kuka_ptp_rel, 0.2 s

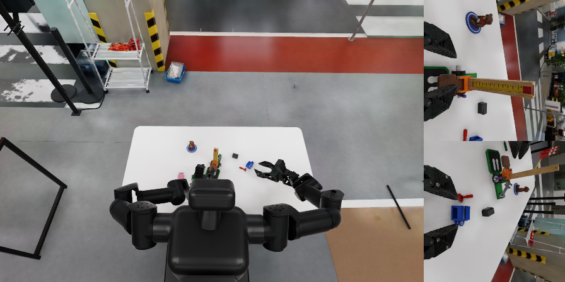R joints -43 -68 86 -78 -57 -24 25, 475 -287 60, 55 68 -49, 79 -61 4, 47. L joints -40 42 -86 -112 63 3 55, 461 20 82, 83 -27 -48, -31 -95 1, 50. Camera -189 -4 1384, 54 0 -84, 1 -100 1

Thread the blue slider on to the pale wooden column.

R: PTP_REL {A1 -0.02, A2 0.95, A3 -0.43, A4 1.58, A5 -0.63, A6 0.99, A7 1.85}
R: GRIP(48.4)
L: GRIP(49.6)
